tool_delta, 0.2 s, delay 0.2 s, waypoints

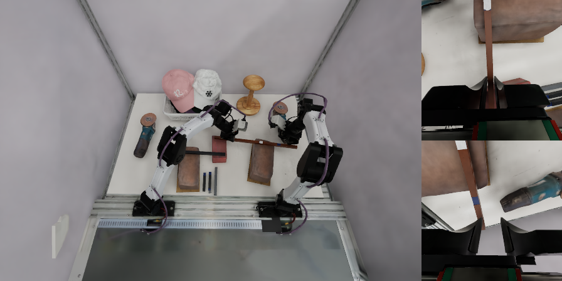R 393 828 498, -20 97 15, 31 -8 95, 45. L 114 877 532, 70 69 -16, -22 -1 -98, 14. Camera 964, -1 86 51, 100 1 0

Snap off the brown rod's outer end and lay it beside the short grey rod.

R491476484512500491501 L494502502500497499486
